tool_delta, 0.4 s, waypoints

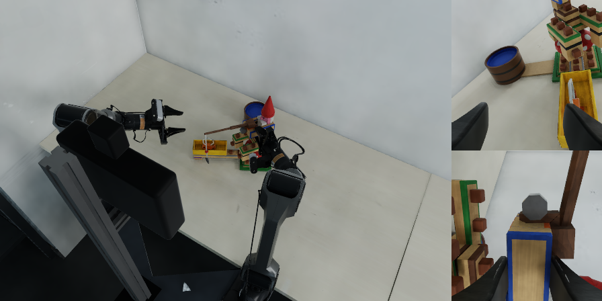R 107 983 828, -43 9 90, -4 -100 8, 32. L -170 1000 901, 90 32 28, 16 37 -92, 57. Camera 1176, -1 79 61, 100 1 0

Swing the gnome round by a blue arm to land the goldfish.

R500500500500499499518 L500500500500500501501
